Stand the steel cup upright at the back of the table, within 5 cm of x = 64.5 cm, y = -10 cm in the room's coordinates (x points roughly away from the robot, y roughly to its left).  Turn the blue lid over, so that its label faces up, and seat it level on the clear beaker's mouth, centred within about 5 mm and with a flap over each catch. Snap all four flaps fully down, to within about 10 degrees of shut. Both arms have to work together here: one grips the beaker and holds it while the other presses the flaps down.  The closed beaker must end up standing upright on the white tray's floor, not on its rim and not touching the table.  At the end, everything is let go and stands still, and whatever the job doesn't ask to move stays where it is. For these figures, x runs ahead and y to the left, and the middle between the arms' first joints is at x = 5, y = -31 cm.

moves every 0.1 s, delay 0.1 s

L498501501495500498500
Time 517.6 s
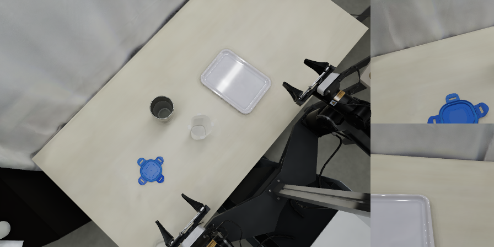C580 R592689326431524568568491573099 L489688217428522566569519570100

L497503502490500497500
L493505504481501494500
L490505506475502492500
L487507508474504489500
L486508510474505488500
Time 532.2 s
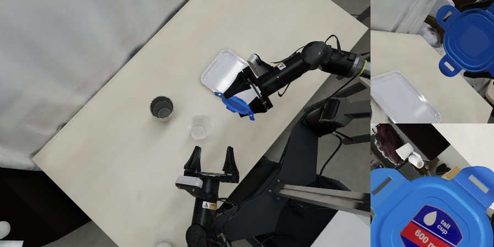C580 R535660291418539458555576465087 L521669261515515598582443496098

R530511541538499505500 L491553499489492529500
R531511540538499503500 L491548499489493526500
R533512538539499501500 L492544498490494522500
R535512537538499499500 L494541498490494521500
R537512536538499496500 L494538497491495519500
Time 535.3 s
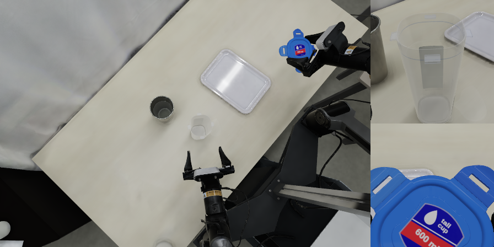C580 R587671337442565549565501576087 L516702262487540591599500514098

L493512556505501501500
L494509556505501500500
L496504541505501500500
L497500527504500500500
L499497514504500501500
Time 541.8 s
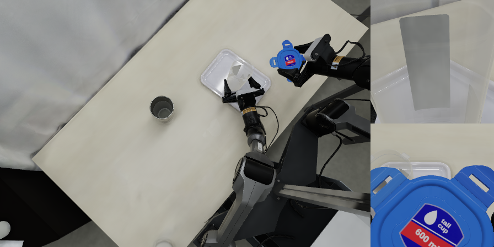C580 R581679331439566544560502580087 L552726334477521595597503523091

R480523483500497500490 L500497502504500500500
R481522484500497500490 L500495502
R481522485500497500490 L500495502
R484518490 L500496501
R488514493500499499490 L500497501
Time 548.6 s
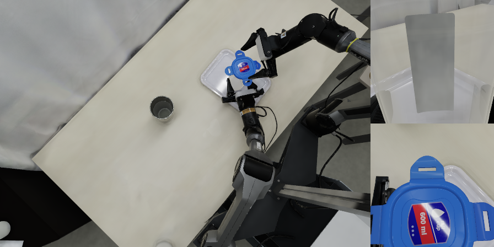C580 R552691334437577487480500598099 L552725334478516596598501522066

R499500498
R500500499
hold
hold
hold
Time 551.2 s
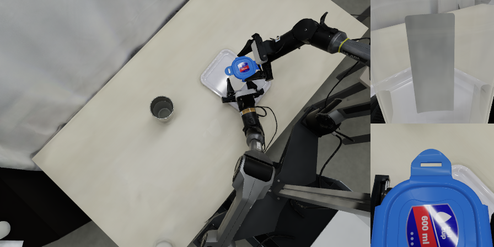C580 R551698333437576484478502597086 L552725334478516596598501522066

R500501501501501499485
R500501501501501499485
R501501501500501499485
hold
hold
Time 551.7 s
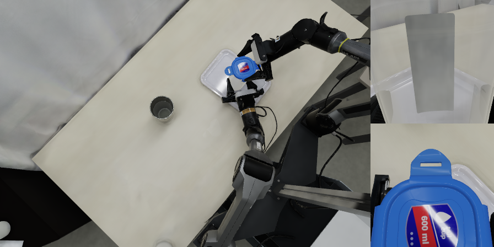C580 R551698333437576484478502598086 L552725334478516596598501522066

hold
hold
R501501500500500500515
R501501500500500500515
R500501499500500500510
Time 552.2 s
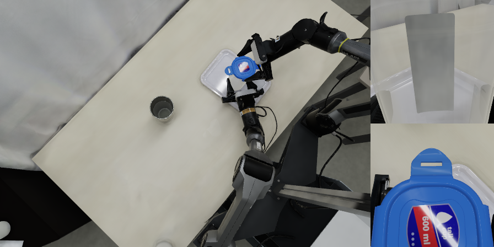C580 R551698333438576484478502598094 L552725334478516596598501522066

hold
hold
hold
R499489500
R499480500
R499478501501515500500
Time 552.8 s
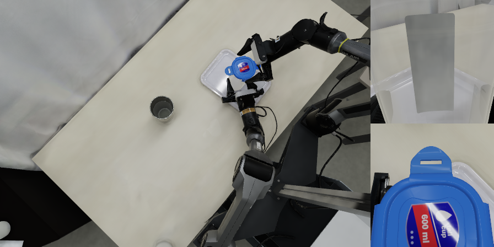C580 R551697334438577485479502598099 L552725334478516596598501522066

R500480499501529501500
R500487500500537501500
R500492504501540501500
R500495505501535501500
R500495505502531502500
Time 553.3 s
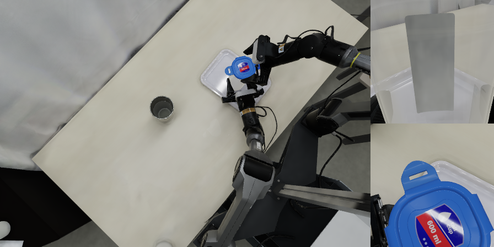C580 R551693332438578509518503598099 L552725334478516596598501522066

R501494504502526502500
R500494504501524502500
R500493504502524502500
R500493504502524502500
R500493504502527502500
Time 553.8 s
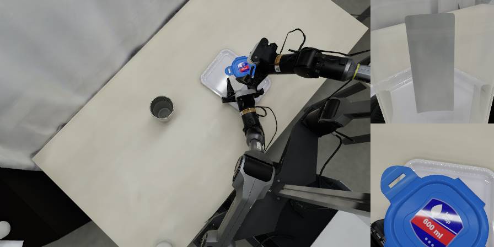C580 R551693332448579533555501583099 L552725334478516596598501522066

R502495504501530501500
R502496505502537501500
R503496505502542500500
R504496506502542500500
R504495505502540500500
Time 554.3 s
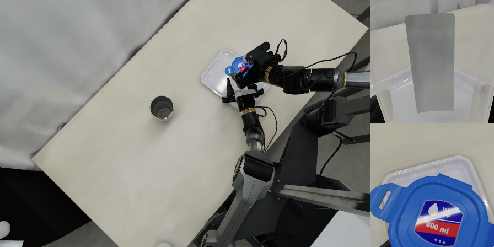C580 R551692332469578554587501549099 L552725334478516596598501522066

R505496504502530500500
R504497504502521499500
R503497504502511499500
R502497503502505499500
R502497502502502499500
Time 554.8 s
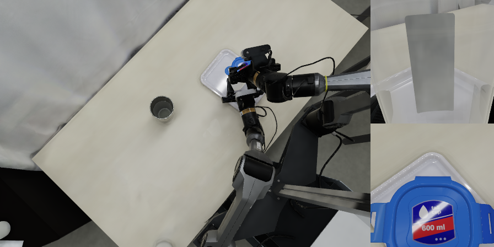C580 R552692333485578561597501523099 L552725334478516596598501522066

R501497502
R501497503
R501497503
R501497503
R501498502
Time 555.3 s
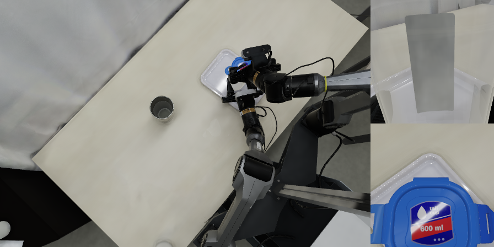C580 R552692333486577562598500522099 L552725334478516596598501522066

hold
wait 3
R500503498
R500506495
R501512494
R502517494
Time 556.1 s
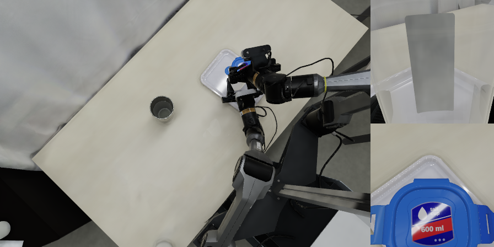C580 R552692332486577563598500522099 L552725334478516596598501522066

R502520496
R499520497
R498518498
R498518498
R500516498
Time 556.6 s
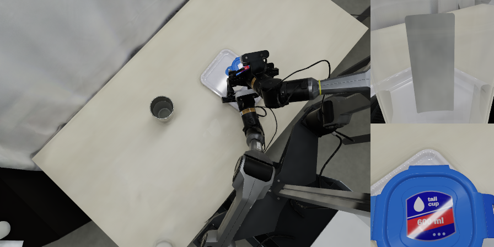C580 R552698332487576563598500521099 L552725334478516596598501522066

R501513498
R501509498
R501506498
R499501502
R498497505
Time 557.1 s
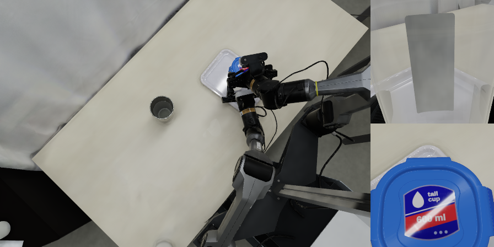C580 R552700332487576563598500521099 L552725334478516596598501522066

R497493507
R496491508
R497493505
R499496502
R500498500499500500471
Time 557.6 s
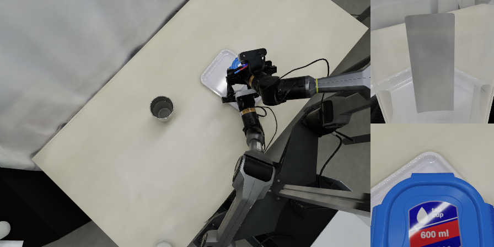C580 R551698334486576563598499522099 L552725334478516596598501522066

R500499500499501501471
R500499500499500501484
R500499500499500501485
R500499500499500501485
R500499500499500501485
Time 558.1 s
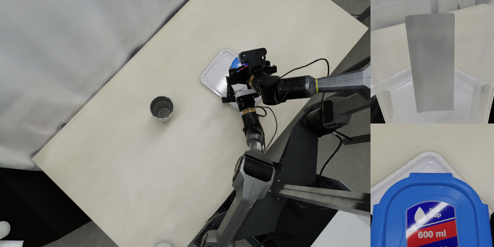C580 R551698334487577563598499522086 L552725334478516596598501522066

hold
hold
hold
hold
hold
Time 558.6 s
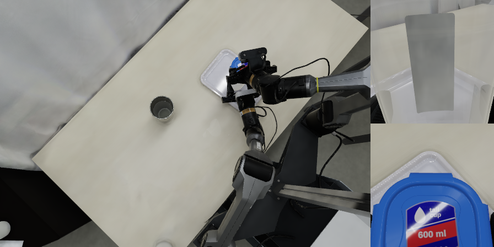C580 R551698334486577562598500522086 L552725334478516596598501522066

hold
hold
R500500500500500500515
R500500500500500499515
R500500500500500499510
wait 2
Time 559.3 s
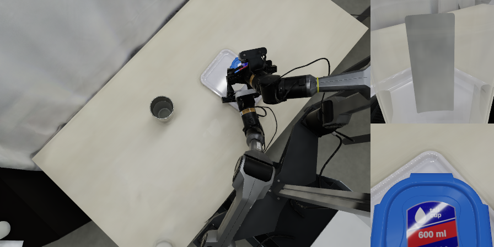C580 R551698334486577562598500522099 L552725334478516596598501522066

hold
R500492500
R501485500
R506470496500497500500
R512458493501493500500
R524458484501483500500 L500500500499500500533
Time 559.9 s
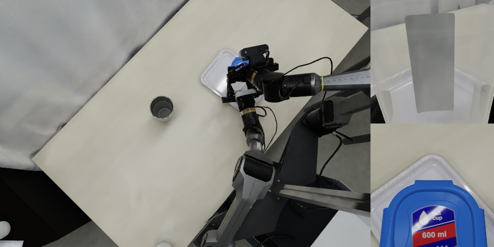C580 R551692334484577562597501524099 L552725334478516596598501522066

R534464476501474500500 L500500500500500500533
R540475472503468500500 L502498490498500500522
R541484471504466500500 L504495479496500499500
R535491474505469501500 L509483460492500498500
R529496477505472502500 L513471446491499497500
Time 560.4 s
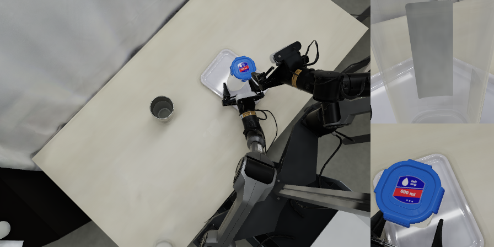C580 R566678325462575554583501556099 L553726330479521595598503521098

R519499484504479502500 L509460441490499497500
R512500489503485502500 L504454442490499497500
R504501493502491501500 L476459454492497498500
R500501495501495501500 L453467466494496498500
R498502496 L436475473495496498500
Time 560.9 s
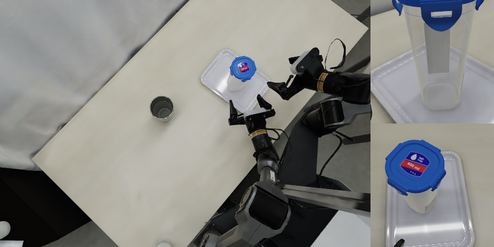C580 R574676320449572547568500574099 L553710307478534592597502522098

R498502497 L428479477495495498500
R498502498 L428483478496496498500
R498501498 L429486478496496499500
R498501499 L429493477496496499500
L429498476496496499500
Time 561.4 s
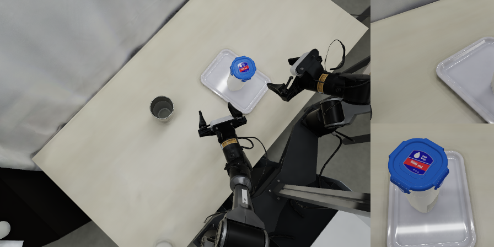C580 R574677319448571546566500575099 L523703297472541587595501530098

L429504476496497498500
L431508476496497498500
L439510479496497498500
L447510482497498499500
L462507487
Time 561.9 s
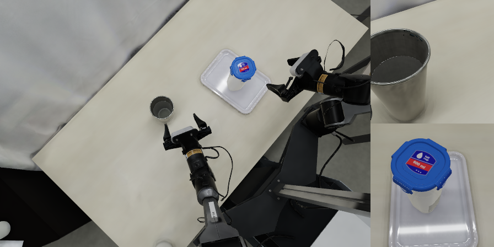C580 R573677319447571546566501575099 L494705287468547582593500536098

L474505491499499499500
L486504495
L493503498
L497502499
L497502500
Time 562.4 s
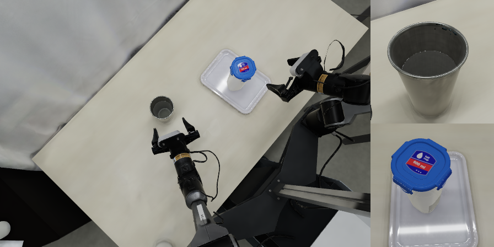C580 R573677319447571546566501575099 L487707284468548582593500536098

L497501500
L497501500
L497500500
hold
hold
hold
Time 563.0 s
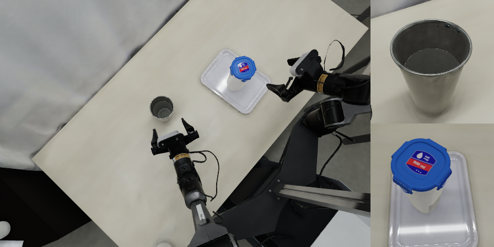C580 R573677319447571546566501575099 L486707284468549581593500537098

hold
L498500505497500499500
L496501509494500498500
L493505517489500496500
L491509523485500495500
L488517529486500495500
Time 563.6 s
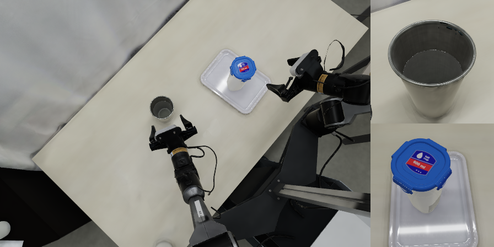C580 R573677319447571546566501575099 L484708289470558576593500537098

L487525533489500496500
L489526530493500497500
L491523525497500499500
L494515516
L496508510
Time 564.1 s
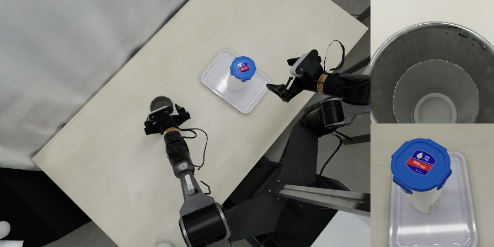C580 R573677319447571546566501575099 L479719300472567569593501537098

L498501506
L498497505
L499495504
L499495504
L499496503
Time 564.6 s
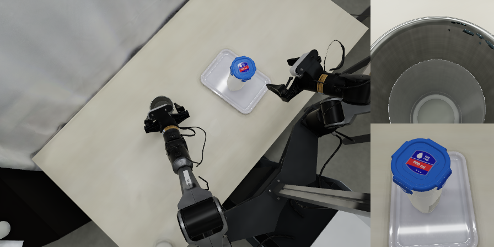C580 R573677319447571546566501575099 L479720301472567568593501537098

L499496503
L499497502
L500498502
hold
hold
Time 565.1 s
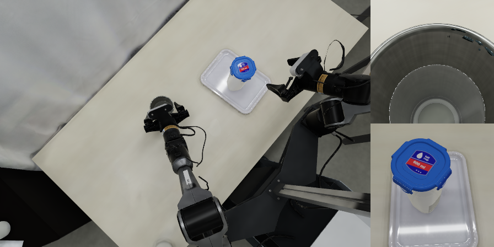C580 R573677319447571546566500575099 L479719301472566570593501537098

hold
hold
L500500500500500500494
L500500500500500500494
L500500500500500500488
L500500500500500500488
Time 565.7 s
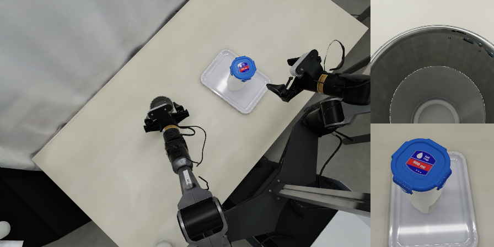C580 R573677319447571546566500575099 L479719301472566570593501537091

L500500500500500500488
L500500500500500500488
L500500500500500500488
L500500500500500500494
L500500500500500500494
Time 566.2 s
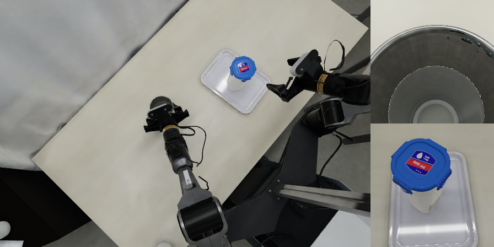C580 R573677319447571546566500575099 L479719302472566570593501537080

L500487500500500500494
L499474500500500500504
L477471506499496501500
L454469514500491502500
L434478517501488502500
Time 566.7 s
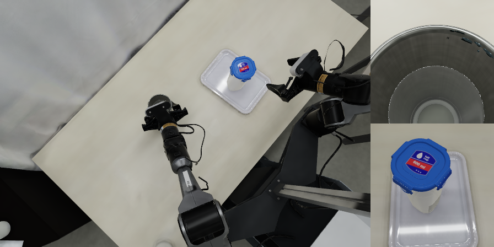C580 R573677319447571546566500575099 L473713304469566568592502540080

L425490514500486501500
L422500510499487500500
L421502507499488499500
L432508504500491498500
L443514502501493498500
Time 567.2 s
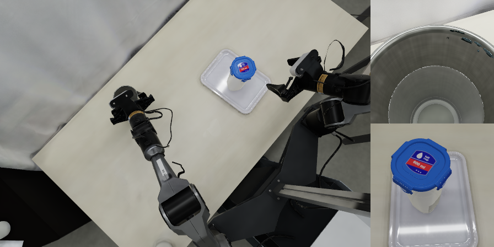C580 R573677319447571546566500575099 L444713309458566562583502555080

L468517501500496499500
L486517500
L498509501
L500502503
L501502502
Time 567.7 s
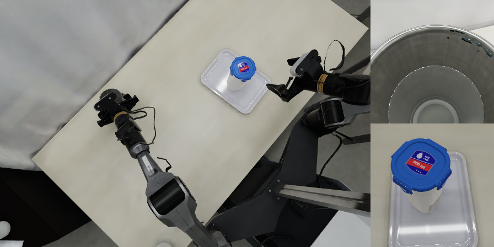C580 R573677319447571546566500575099 L432719309455567559580501560080

L502502501
L502502501
L502502500
L503502500500500499519
L503502500500500499519
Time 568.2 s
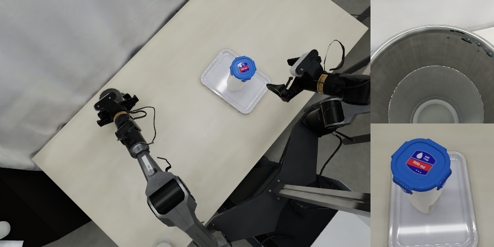C580 R573677319447571546566500575099 L432719309455566560580501560087

L502501500500500499512
L502501500
L502501500
hold
L509490490
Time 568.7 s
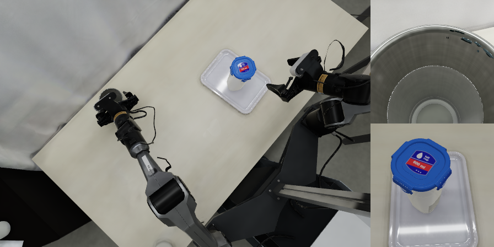C580 R573677319447571546566500575099 L432719309455566560580500560098

L516479479
L525462467
L529448461
L525451465
L520461472
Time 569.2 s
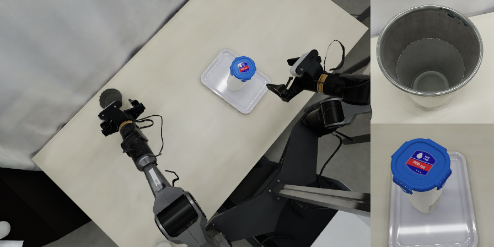C580 R573677319447571546566500575099 L442707296456567559580500560098

L511478484
L506490492
L502497496
L501499497
L501498498
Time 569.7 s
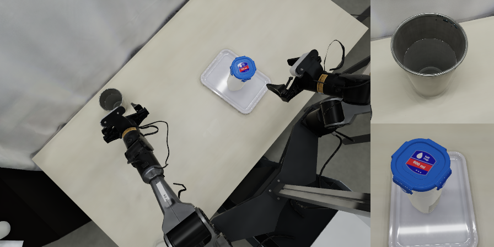C580 R573677319447571546566500575099 L445702293455566560580500560098

L501497498
L501497499
hold
hold
hold
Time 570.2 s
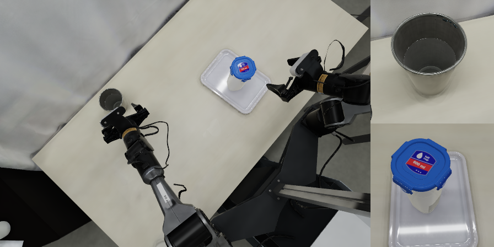C580 R573677319447571546566500575099 L445701293455566560580500560098

hold
hold
hold
hold
hold
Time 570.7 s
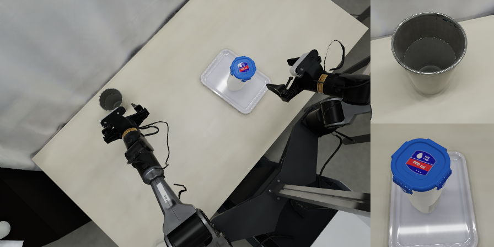C580 R573677319447571546566500575099 L445701293455567560580500560098

hold
hold
hold
hold
hold
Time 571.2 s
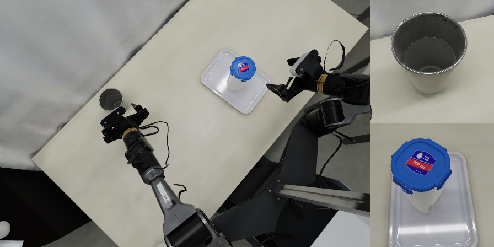C580 R573677319447571546566500575099 L445701293455567560580500560098

hold
hold
hold
hold
hold
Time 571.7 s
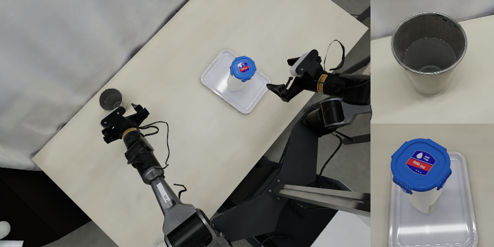C580 R573677319447571546566500575099 L445701293455567560580500560098

done
